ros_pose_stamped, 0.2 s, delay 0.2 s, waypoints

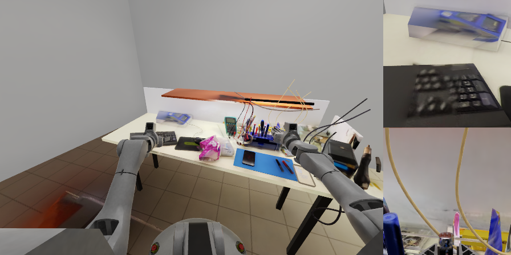R 558 -514 153, 97 -17 -18, -17 -99 1, 14. L 508 233 129, 89 2 -45, 1 -100 -1, 119. Base. Camera -243 26 587, 89 0 -46, -1 -100 -1
right_pose: {position: {x: 0.5583, y: -0.5136, z: 0.1526}, orientation: {x: 0.765, y: -0.062, z: 0.639, w: 0.059}}
right_gripper: {position: 0.0142}
left_pose: {position: {x: 0.5081, y: 0.2326, z: 0.1287}, orientation: {x: -0.851, y: -0.003, z: -0.526, w: 0.009}}
left_gripper: {position: 0.1189}
base: {forward: 0.0000, left: 0.0000, turn_left: 0.000}

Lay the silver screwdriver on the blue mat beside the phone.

right_pose: {position: {x: 0.5590, y: -0.5123, z: 0.1521}, orientation: {x: 0.764, y: -0.063, z: 0.640, w: 0.051}}
right_gripper: {position: 0.0046}
left_pose: {position: {x: 0.5083, y: 0.2327, z: 0.1281}, orientation: {x: -0.851, y: -0.003, z: -0.525, w: 0.009}}
base: {forward: -0.0001, left: 0.0000, turn_left: 0.000}
